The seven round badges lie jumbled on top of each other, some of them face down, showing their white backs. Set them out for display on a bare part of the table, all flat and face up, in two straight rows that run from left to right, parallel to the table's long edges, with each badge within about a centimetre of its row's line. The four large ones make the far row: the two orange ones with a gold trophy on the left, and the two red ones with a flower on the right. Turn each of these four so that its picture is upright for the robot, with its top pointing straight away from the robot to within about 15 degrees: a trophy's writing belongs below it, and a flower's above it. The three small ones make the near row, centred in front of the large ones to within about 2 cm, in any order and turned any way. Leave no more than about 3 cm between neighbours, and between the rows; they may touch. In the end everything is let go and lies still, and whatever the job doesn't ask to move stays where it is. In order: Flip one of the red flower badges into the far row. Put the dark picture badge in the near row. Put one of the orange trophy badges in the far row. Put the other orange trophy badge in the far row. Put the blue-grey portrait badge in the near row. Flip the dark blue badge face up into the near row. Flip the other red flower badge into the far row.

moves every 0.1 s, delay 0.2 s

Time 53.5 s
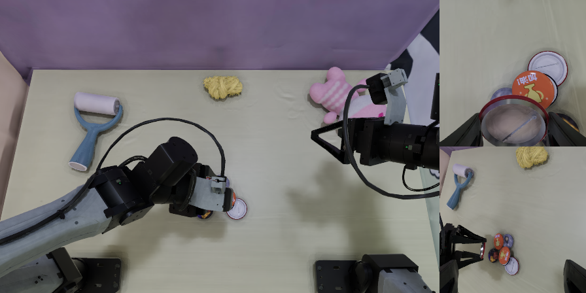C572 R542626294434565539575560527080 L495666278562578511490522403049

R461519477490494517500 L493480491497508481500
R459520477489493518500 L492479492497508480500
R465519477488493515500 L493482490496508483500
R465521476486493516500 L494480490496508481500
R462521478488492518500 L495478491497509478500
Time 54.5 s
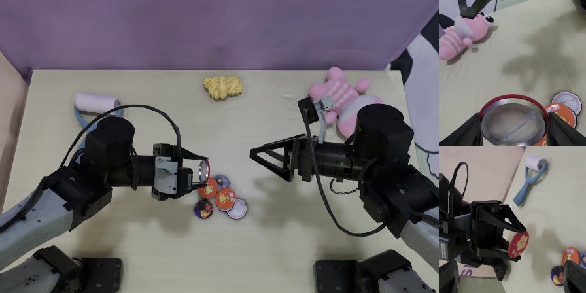C572 R513632288407528523535585539080 L491648284592539508496530405049

R482520483485492509500 L499495486491507486500
R483520483486492508500 L499497488490506487500
R487522483486493505500 L498503487488506491500
R489520485487494504500 L498504487489506493500
R491517486489494504500 L499503487490505493500
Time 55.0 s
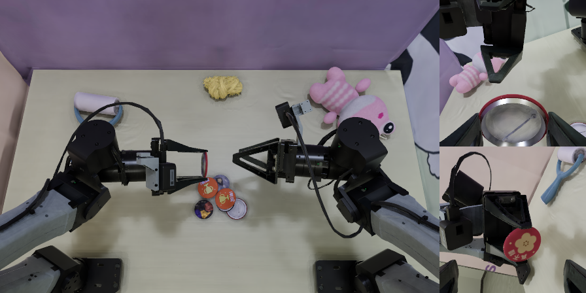C572 R505634287402512513516591538080 L491641285598517504499533406049

R491517487489494504500 L499503488491505493500
R491517487489494504500 L499505489490505494500
R491517487489494503500 L500506489490504494500
R493517487489495502500 L499506490490504495500
R496516487490496500500 L498509490490504499500
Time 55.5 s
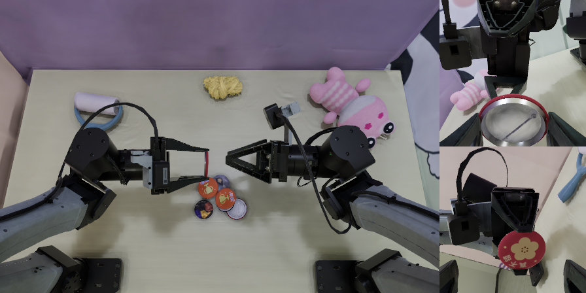C572 R501635286400501507504593536080 L493638284600504501500532405049

R498515488491497498500 L498510489490503501500
R499513488493498498500 L498507490493503501500
R499512489494498498500 L498507490495503501500
R499512489495498498500 L498506491496503501500
R500512490495499498500 L498505492497502501500
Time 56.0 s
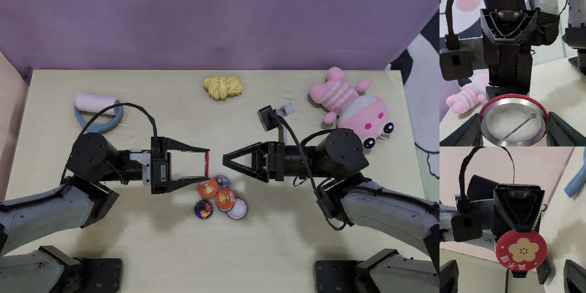C572 R499636286400499504500595532080 L493639284600501500500527404049

R500509492497499498500 L499503495
R500505496 L500501497
R500502499
hold
hold
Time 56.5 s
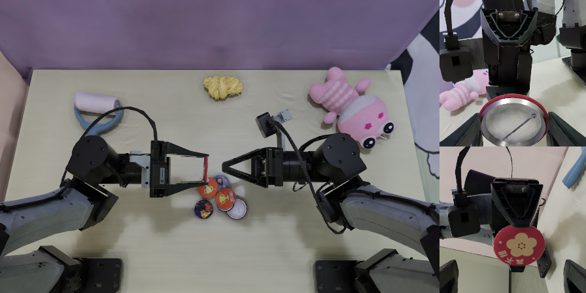C572 R499638283400501502501596528080 L492641282600502498498523403049

hold
hold
hold
hold
R500499500523500500500 L499499500478500500500
